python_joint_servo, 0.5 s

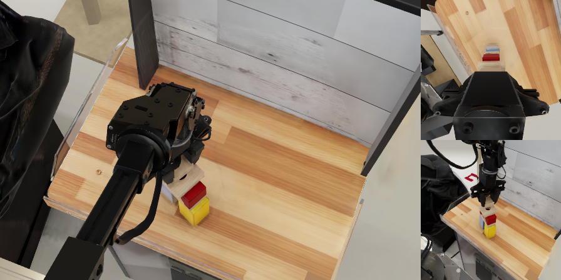R joints 6 -5 34 2 62 -60, 244 18 148, -2 1 -100, 89 -45 -2, 29. Camera 2 -121 908, 35 14 -93, 37 -93 0
arm.servo_j([0.103, -0.082, 0.592, 0.034, 1.090, -1.042])
arm.gripper.move(0.029)

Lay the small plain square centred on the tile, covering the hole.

arm.servo_j([0.099, -0.077, 0.600, 0.039, 1.078, -1.055])
arm.gripper.move(0.000)
